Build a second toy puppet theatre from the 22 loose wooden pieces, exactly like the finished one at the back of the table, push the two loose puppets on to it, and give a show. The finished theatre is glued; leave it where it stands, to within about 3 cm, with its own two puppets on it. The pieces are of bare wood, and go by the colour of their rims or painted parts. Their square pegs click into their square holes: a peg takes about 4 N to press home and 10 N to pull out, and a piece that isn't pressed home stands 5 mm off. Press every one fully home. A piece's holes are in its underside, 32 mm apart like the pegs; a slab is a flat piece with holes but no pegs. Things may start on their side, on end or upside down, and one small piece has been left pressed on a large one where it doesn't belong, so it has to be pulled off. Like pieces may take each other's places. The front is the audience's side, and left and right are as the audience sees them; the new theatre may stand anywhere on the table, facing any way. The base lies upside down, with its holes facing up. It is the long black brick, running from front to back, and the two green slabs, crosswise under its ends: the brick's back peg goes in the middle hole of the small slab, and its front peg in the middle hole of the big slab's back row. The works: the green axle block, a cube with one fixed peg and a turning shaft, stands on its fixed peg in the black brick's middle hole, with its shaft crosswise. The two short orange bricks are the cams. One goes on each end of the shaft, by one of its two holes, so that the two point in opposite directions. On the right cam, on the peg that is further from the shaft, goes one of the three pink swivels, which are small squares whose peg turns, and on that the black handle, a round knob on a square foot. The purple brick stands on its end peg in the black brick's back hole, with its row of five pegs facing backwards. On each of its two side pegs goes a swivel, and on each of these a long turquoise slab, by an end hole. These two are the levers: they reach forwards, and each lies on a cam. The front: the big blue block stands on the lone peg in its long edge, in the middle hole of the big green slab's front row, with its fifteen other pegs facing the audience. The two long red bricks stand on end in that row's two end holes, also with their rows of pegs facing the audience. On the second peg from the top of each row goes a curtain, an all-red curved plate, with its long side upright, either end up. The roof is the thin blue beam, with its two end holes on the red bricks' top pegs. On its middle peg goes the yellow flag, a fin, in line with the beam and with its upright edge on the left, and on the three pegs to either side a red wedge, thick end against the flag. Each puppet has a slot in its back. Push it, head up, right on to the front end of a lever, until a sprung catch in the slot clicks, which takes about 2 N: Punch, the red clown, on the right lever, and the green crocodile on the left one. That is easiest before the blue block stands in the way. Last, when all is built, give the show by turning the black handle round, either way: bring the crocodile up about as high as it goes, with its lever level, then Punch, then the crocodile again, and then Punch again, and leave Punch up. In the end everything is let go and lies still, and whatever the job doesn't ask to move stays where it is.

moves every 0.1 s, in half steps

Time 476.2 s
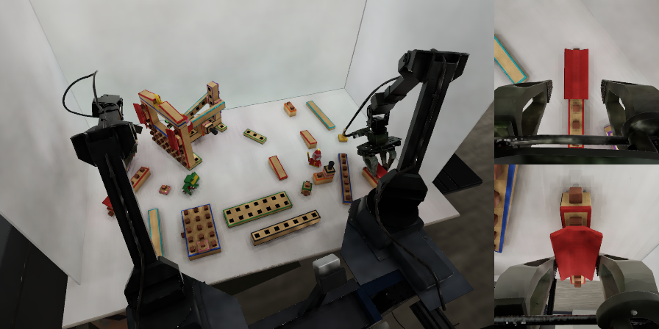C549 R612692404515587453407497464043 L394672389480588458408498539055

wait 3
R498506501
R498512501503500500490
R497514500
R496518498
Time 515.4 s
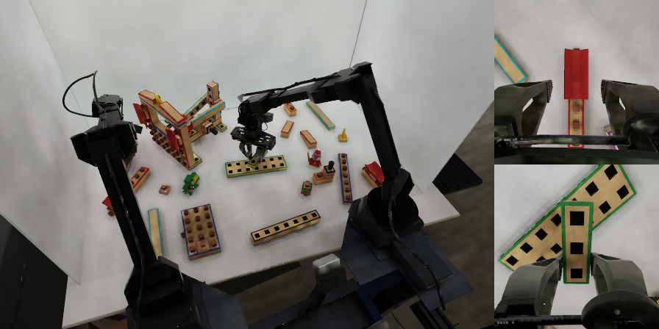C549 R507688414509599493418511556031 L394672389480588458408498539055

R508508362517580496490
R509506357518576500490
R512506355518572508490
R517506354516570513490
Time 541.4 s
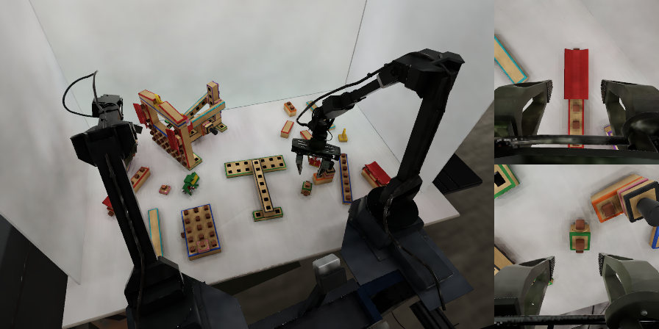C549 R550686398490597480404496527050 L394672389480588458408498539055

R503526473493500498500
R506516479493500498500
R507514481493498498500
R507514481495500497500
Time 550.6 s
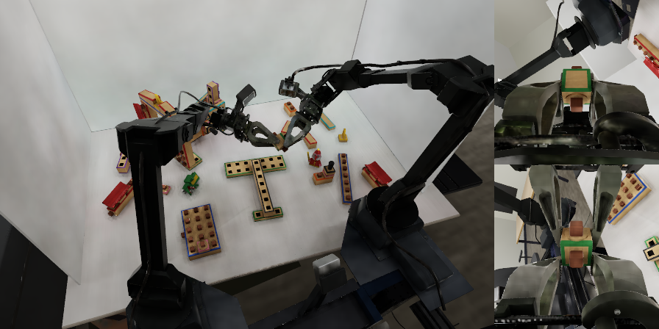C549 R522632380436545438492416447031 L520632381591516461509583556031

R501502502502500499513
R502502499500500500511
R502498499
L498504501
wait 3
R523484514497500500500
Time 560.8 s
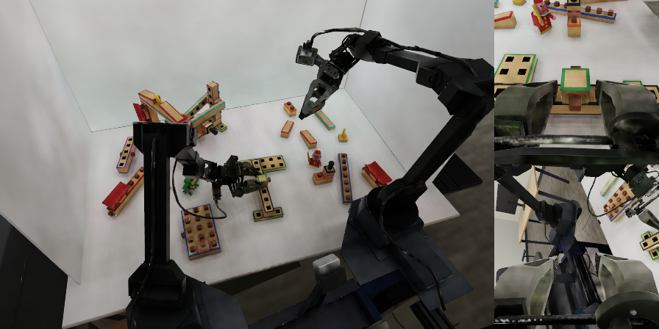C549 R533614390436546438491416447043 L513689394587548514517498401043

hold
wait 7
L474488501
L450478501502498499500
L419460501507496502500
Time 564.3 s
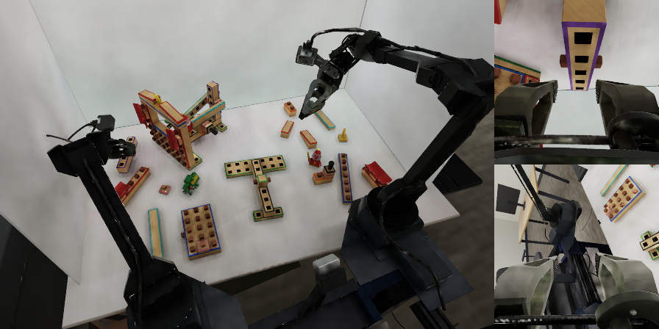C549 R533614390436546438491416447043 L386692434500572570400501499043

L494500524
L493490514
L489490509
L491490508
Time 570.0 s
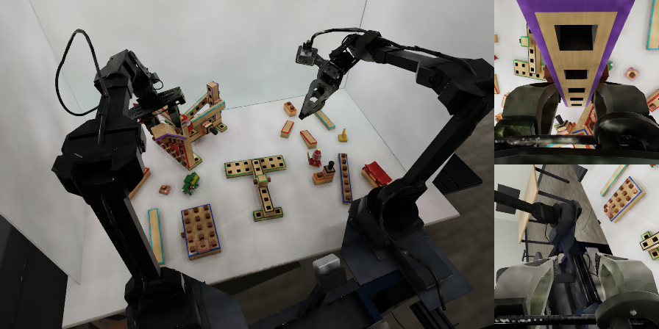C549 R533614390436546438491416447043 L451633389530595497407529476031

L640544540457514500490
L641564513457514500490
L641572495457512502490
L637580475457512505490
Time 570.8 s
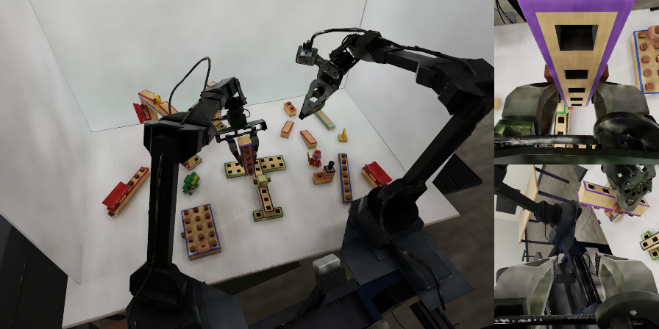C549 R533614390436546438491416447043 L502659383520580444403510480031

L598586424465510514490
L573584432472508514490
L555584442478506511490
L528572462485502507490
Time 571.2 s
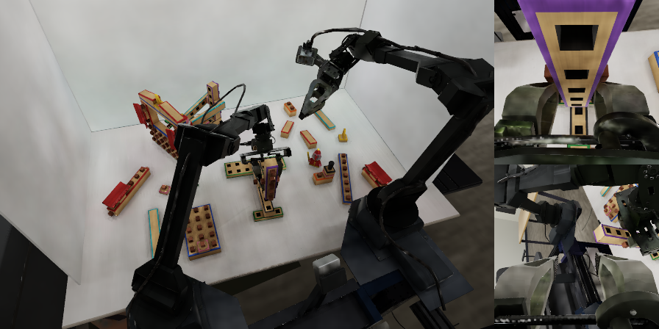C549 R533614390436546438491416447043 L515673372512572432401501484031

L507562478491500505490
L497538487494498502490
L494520490
L492508491
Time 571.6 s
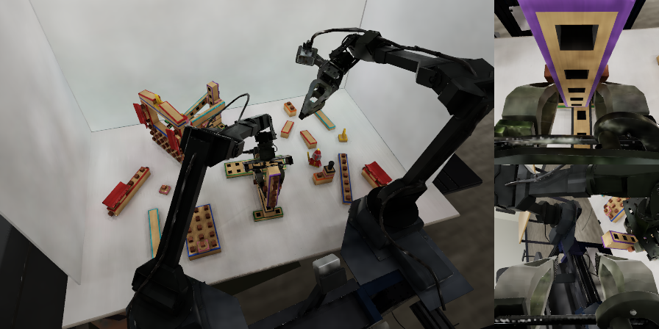C549 R533614390436546438491416447043 L516679371511571431401500483031

L492506491
L492506491
L493504495
L496502498
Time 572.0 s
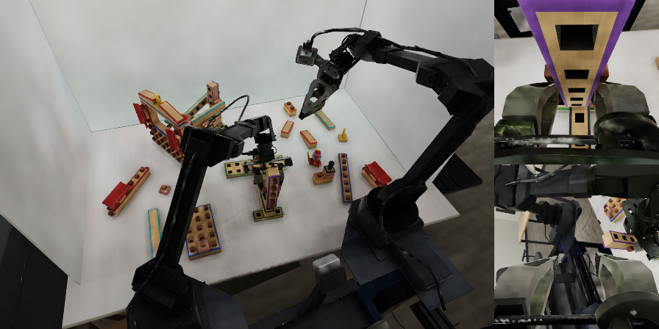C549 R533614390436546438491416447043 L516679370511570430401499483031

L496502498
L496502498
hold
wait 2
L497502497
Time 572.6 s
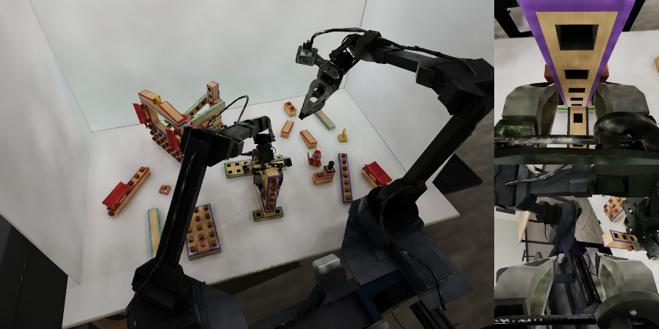C549 R533614390436546438491416447043 L515679370511570429401499483031

L495504497500504500490
L499504498
L500504500
L500504500
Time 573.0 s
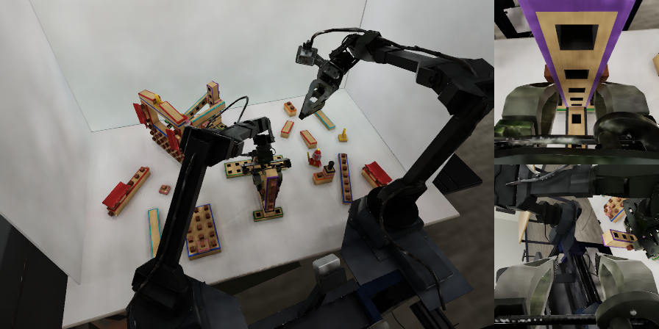C549 R533614390436546438491416447043 L515680370510570429401499485031

L501504502
L502504499
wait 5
L503502500
L504504499
L502504499
L501504502
L501504502
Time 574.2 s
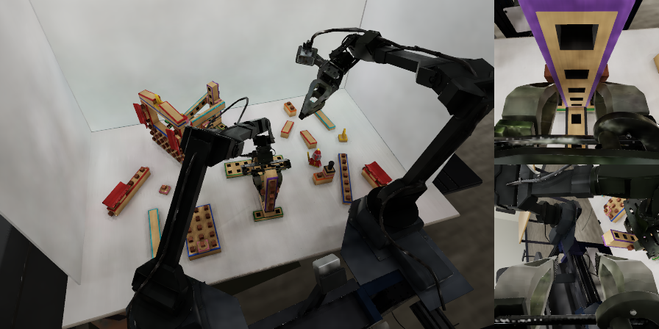C549 R533614390436546438491416447043 L515681370510570429401499485031

L500506500
L501504502
L500504500
L500504500
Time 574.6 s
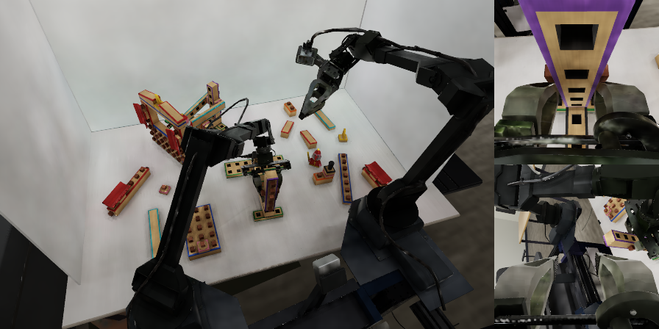C549 R533614390436546438491416447043 L515682370510570429401499485031

L501504502
L500504500
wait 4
L498508501500498503490
L497516503
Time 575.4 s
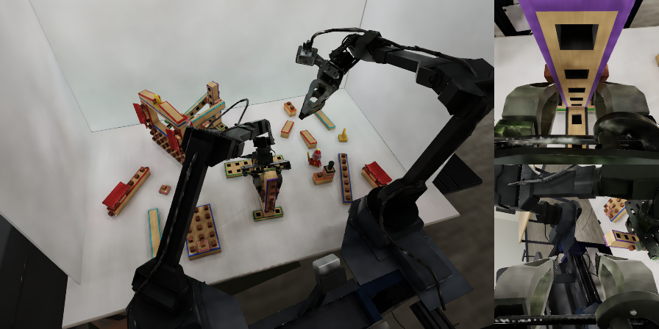C549 R533614390436546438491416447043 L515682370510570429401499485031

L497522503
L496526501
L496520501501500504490
L494524500
L494524500
L492524499
L494524500
L494524500
L496518501
L497510503500498503490
L498506501
L500502503500498500490
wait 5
L501500502
L503500500
hold
hold
L501500502501500502514
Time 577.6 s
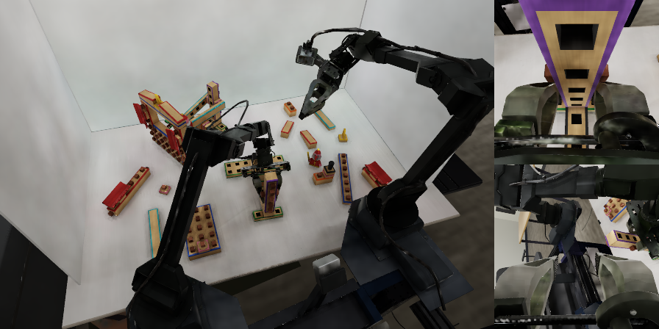C549 R533614390436546438491416447043 L515683370510570429401499484031

L501500502500500500513
L501498502500500500511
L500494503
L501494502
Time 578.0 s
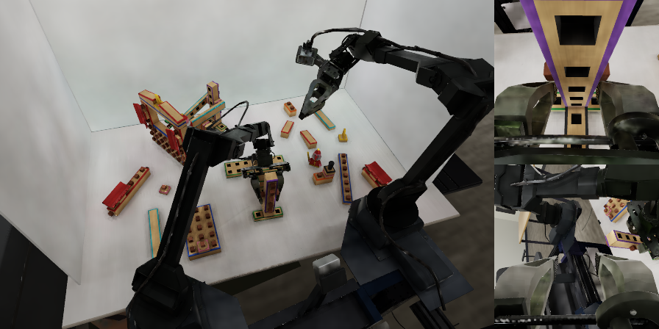C549 R533614390436546438491416447043 L515684370510569429401498484043

L501496502
L500494503
L500494503
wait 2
R484502519508506512500
R468504536514512522500
R445506565520520536507
R431506588522528547507
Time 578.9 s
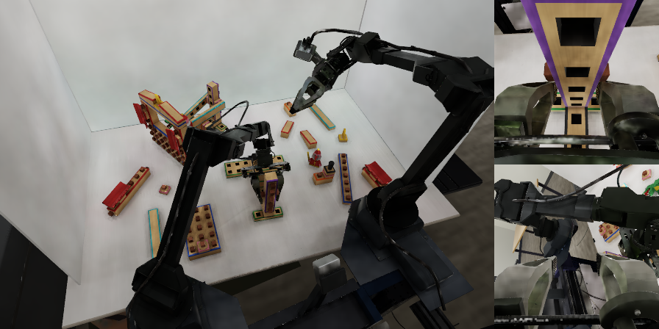C549 R526615397426540447501421439047 L515684370510569429401498484043

R426508611526536552505
R430510627526544552500
R443522639524550546500
R455532647521554543500
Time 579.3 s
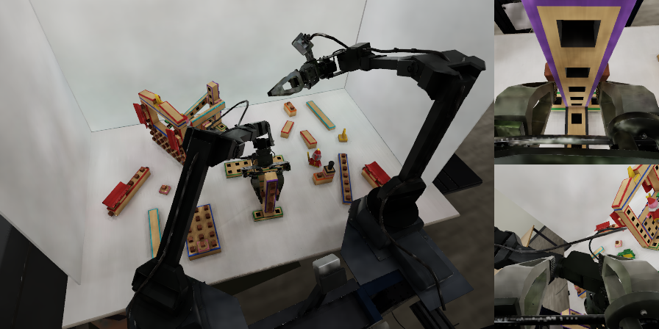C549 R514617419406521473507434425050 L515684370510570429401499484043

R472554648517556533500 L500498500
R485570645514558525500 L497498497498500501500
R502590638510558515500 L492482509497500503500
R513602631508558506500 L488466523
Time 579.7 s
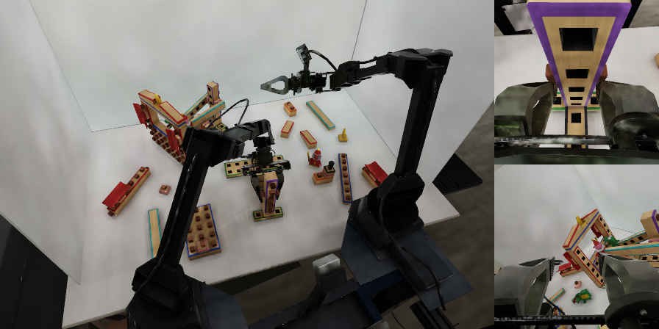C549 R510628441400508503493442419050 L515682370510569429401498485043

R528614621506556498500 L491460539
R538622615506556492500 L492462552502498499500
R552624606507556483500 L500486555521510490500
R562626600509556477500 L510510555539524485500
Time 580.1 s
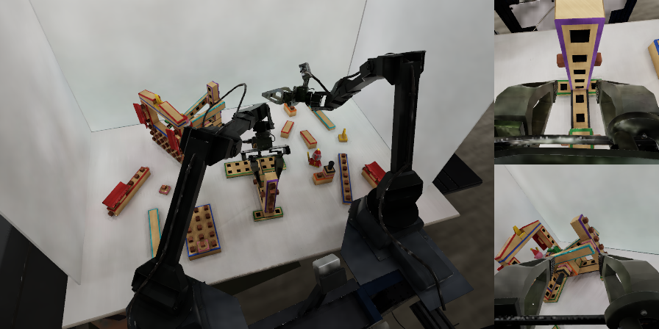C549 R516652464409512540460450424050 L514675379510574434401503488043

R575620591509554468500 L522514560559542473506
R587616586507554462500 L532500565569554467506
R602606581506554455500 L545490556569564464505
R608598576504550449500 L552488551565568462500
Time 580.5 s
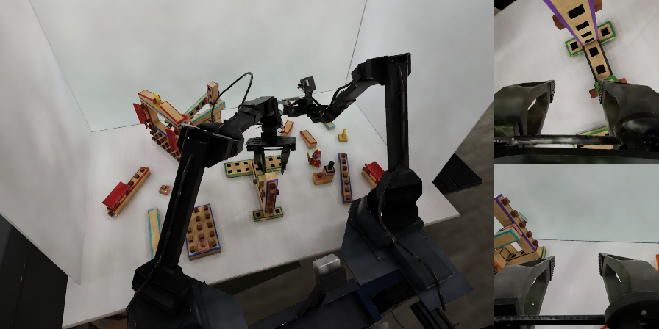C549 R531674478432530567427469439050 L520675392511593465406521527049

R611590571498546446500 L566492543563572459500
R613584569494544444500 L576498540560572456500
R585568577495534454500 L587508533558572458500
R555556585496524464500 L596514528560572459500
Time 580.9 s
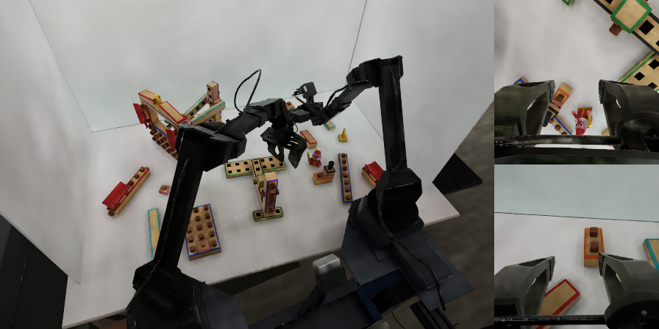C549 R547690490463550578409496459050 L534674400528596494437523574050

R518530577500512484500 L596526523561568463500
R492510565504506499500 L596536520562564468500
R488492542508502503500 L585564513550548478500
R490482525508500503500 L575592507534534487500
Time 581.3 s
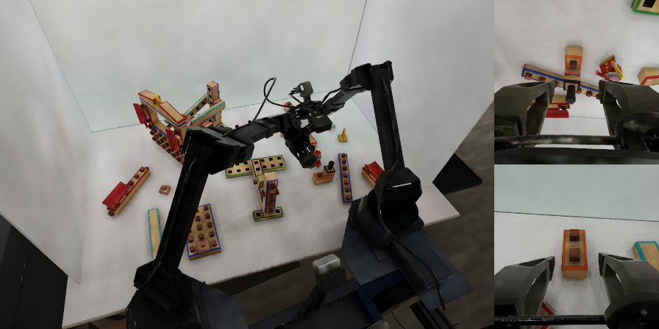C549 R549696499469552580407499464050 L551679405547587513473500596050

R489478515507498502500 L551602495510518497500
R489478509506498500500 L532592491497506500500
R489478509504498502500 L514558498
R489478509504496502500 L506532500
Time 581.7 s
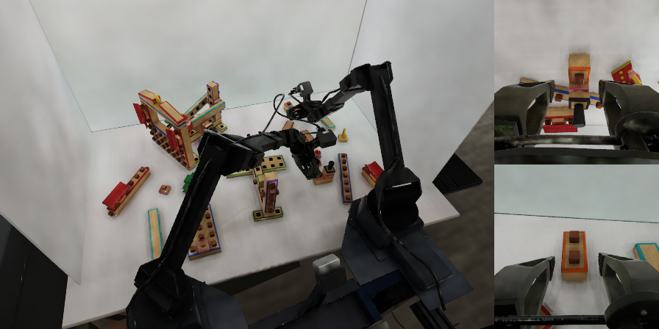C549 R549695499469551580407499464050 L556690404548587512477499597050

R492478509 L503520500
R495482507 L503516500
R497482505 L502518499
R497484505 L502518499
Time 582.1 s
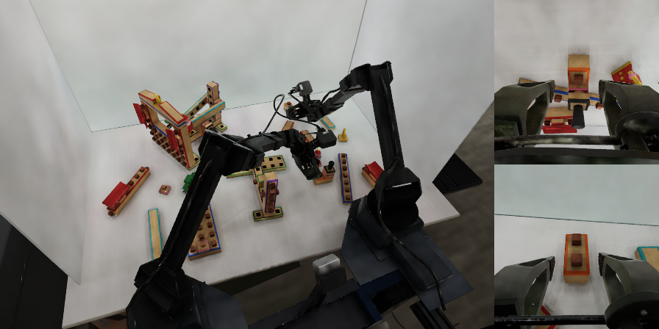C549 R548694500468550580407500463050 L556691405548587512477499597050

R498486504 L500516497
R498492501 L502508499
R500494503
hold
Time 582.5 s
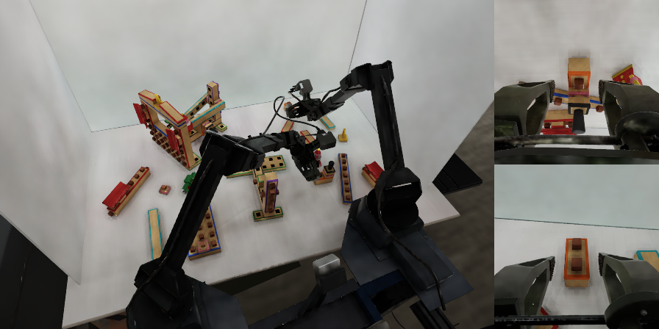C549 R548693500467550580407500463050 L556692405548587512477499597050

hold
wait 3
R499514511 L508516501
R495524525499500498500 L515528503501502502500
R488540532 L522540505
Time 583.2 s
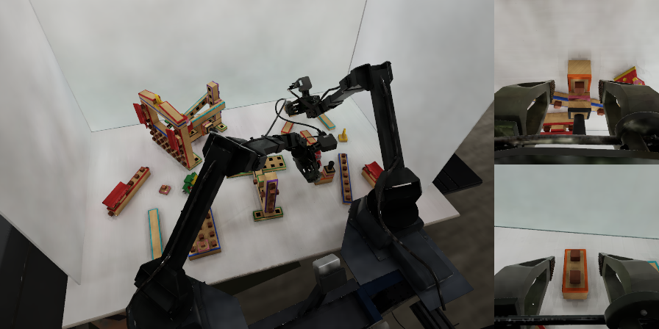C549 R547692504467548581407500463050 L558695405548587512478499598050

R485554531493500498500 L526544506
R485552529 L522542507
R484546527497498500500 L519538507
R490538513 L508524506
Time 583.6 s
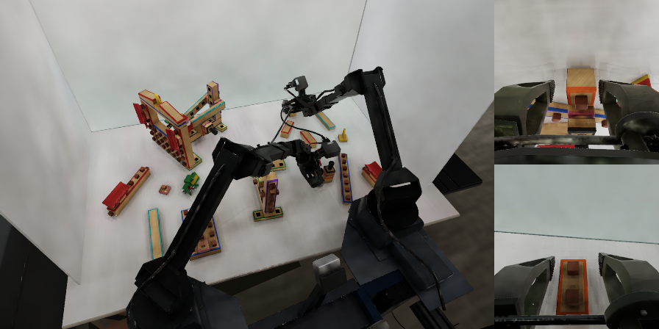C549 R545696511467548581407500463050 L562703405548587511479498598050

R494534500 L501508504
R496528493 L498500504
R498526491 L500498503
R498528491
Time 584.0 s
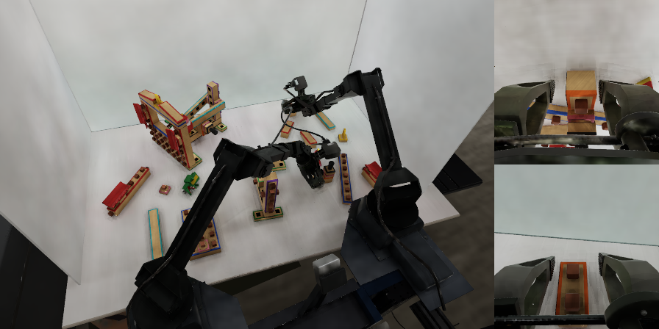C549 R545696511467548581407500462050 L562704405548587512479498598050

R498528491
R496520493
R498512494
R500506497
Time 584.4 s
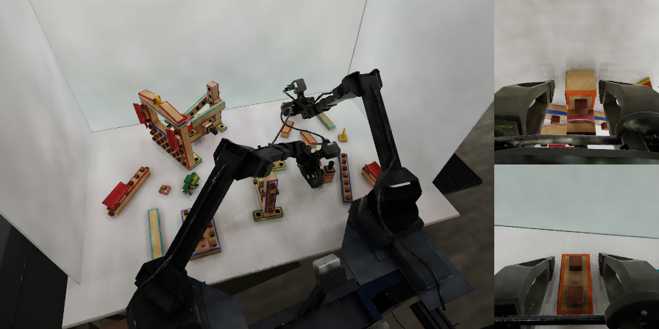C549 R544699510467549580408500462050 L562704406548587512479498598050

hold
hold
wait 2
R500500500500500500460 L498498501499500498460
R500500500500500500460 L498498501499500498460
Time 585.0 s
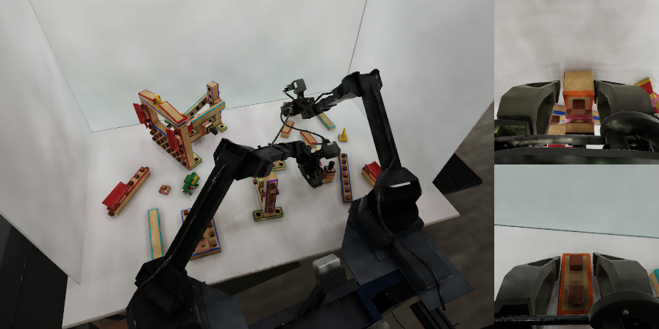C549 R544699510467549580408500462034 L562704406548587512478499598034

R500500500500500500464 L498500501498500501463
R502502499499502498470 L500500500500500500469
R500500500500500500470 L501500502500500500469
R500502500500500500470 L501500502500500500469
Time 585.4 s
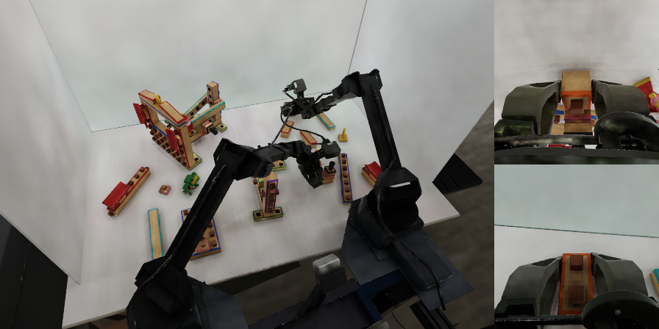C549 R544699510467549581407500462031 L562703406548587511478499598032

hold
hold
hold
R502478499498502501490 L499478498498500501490
R502458499 L495456497496500501490
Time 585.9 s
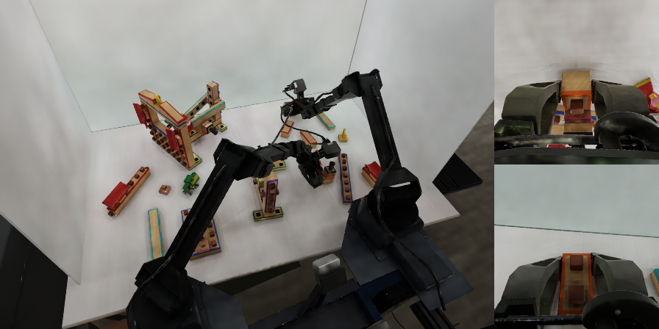C549 R544699510467550580407499463031 L562703405547588510479500598032

R496426477489506512490 L476416502492490499490
R490398458486510523490 L459380514490482498490
R485388421476516536490 L432380519485470495490
R482396387468520546490 L409400517479462494490
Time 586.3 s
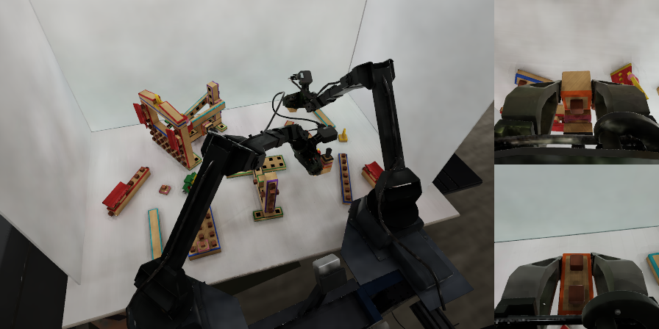C549 R544686501465554576406477474031 L555688406547588508467509594032

R482416360461524547490 L397424509472456492490
R487432350458524547490 L397432499468454491490
R492450343456526543490 L388434486461444486490
R496460339454526542490 L377434479456436485490
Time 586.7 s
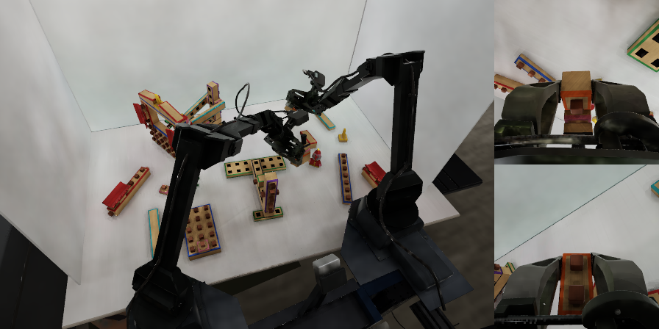C549 R542675475460562567417444502031 L537677406550587505441530575032

R495472338453528540490 L372436468450430482490
R492482338450528540490 L371442458448428479490
R488502339443528538490 L382448446445426476490
R483516343439528537490 L390454439444426475490
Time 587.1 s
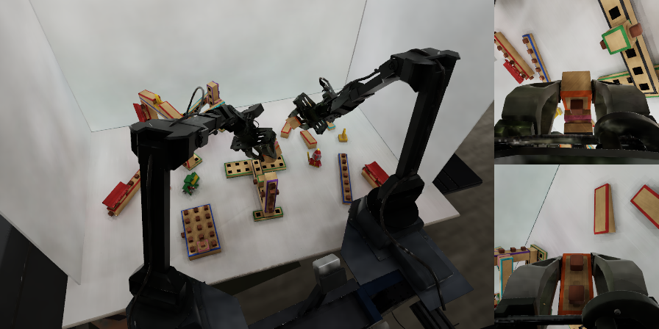C549 R541672452455569557438430536031 L517669401557582502423553535032

R479538347432526532490 L402462432440424473490
R478550352428524527490 L410468427437420470490
R481560358425524520490 L427482431430418468490
R482564360422522514490 L440494433425416465490
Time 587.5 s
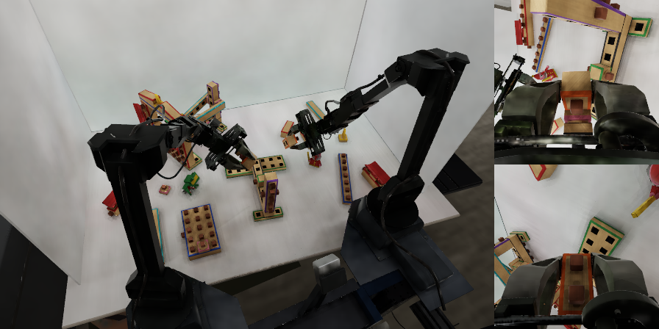C549 R536679426447579531468447579031 L500662389571570505436568464032

R485568357422520504490 L455520454418418463490
R490574353418520497490 L468540472415420462490
R481566368429516488490 L479570494413426464490
R476558383442512484490 L485592507412432465490
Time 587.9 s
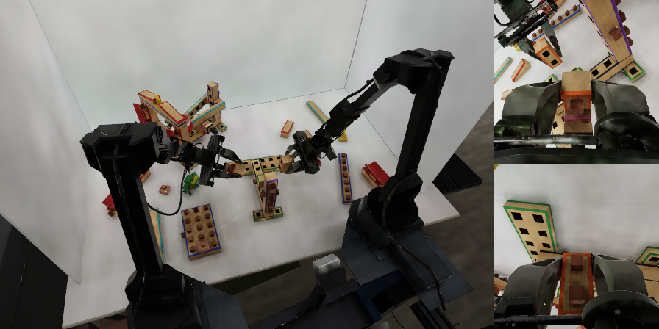C549 R532689405449586502483488598031 L495668387581558511480545413031

R466540424468504488490 L492606515419444470490
R462524462488498492490 L497608521427452473490
R477514488 L507592520445464479490
R496512495 L516578513457474484490
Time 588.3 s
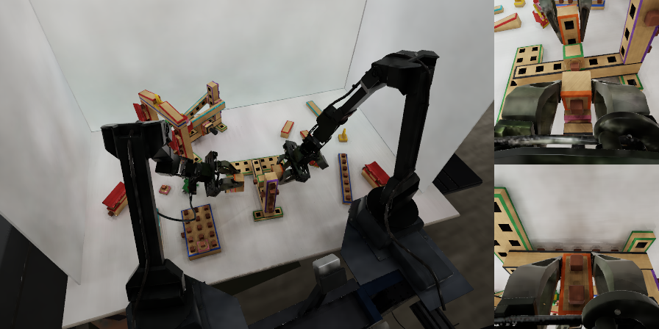C549 R525692398451587494482497598031 L495684391585551513511507401032

R507512496 L531548508474484491490
R507512496 L542524503488494495490
R507512496 L536510496495500497490
R509512495 L519508491
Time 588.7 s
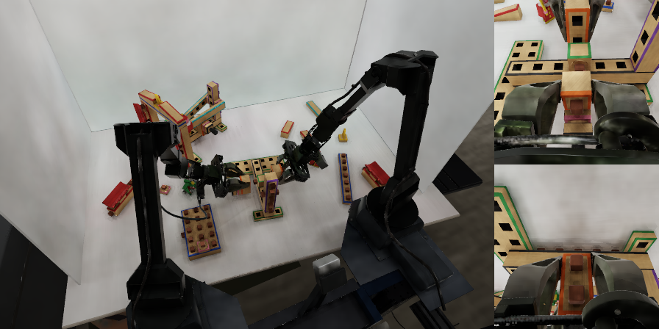C549 R525692398451587494482497598031 L500688393586549513515501401032

R509512495 L506508492
R507508496 L503506492
R506506498 L502506490
R506504498 L502506490
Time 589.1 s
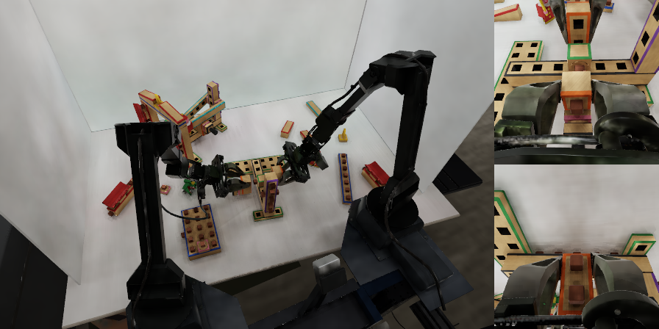C549 R525693398452587493482498598031 L500688393586549514515501401032

R503502497 L501506492
R503502497 L502504493
L502502493
R503502497 L500502494
L500502494
L499502496
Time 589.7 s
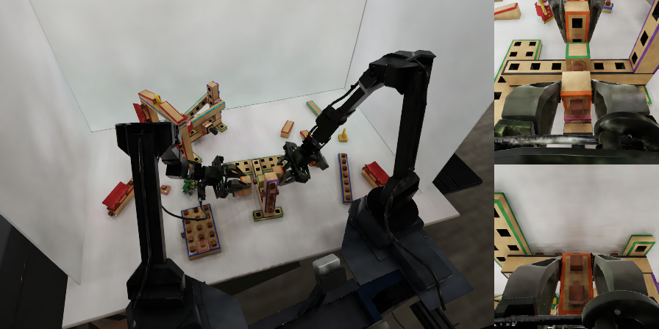C549 R526693398452588493482498598031 L501689392586549513515499401032

L502502496
L500502497
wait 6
L504500499
R500500500500502500490 L511498498502500499490
R499500498 L510500497
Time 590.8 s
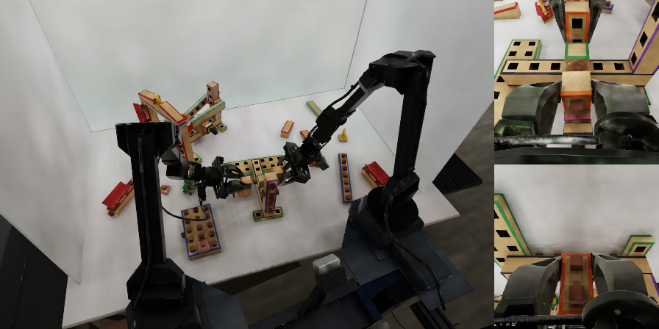C549 R526693398452588493482498598031 L501689392587548513516499401031

R497502497 L507500499
R496500498 L506500500
R495500497 L506500500
R496500498 L506500500
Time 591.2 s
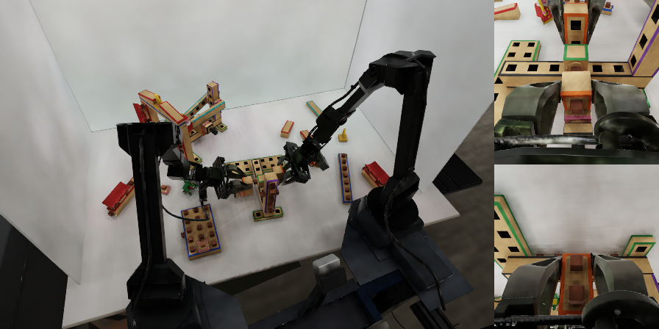C549 R526693398452588494483498599031 L502689392587548513516498401031

R496500498 L504500499
R496500498
R496500498
R496498498
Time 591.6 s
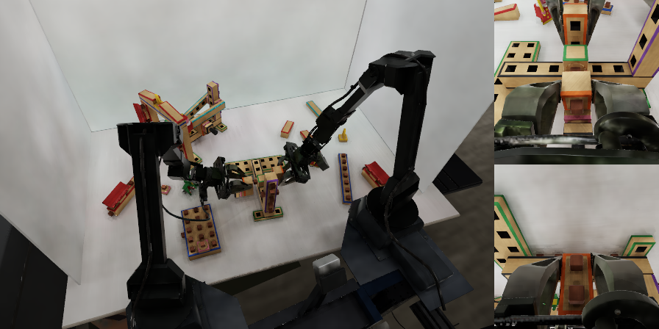C549 R526693398452588494483498599031 L502689392587548513516499401031

R496498498
hold
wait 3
R497498503 L501500502
R496500501 L503500503
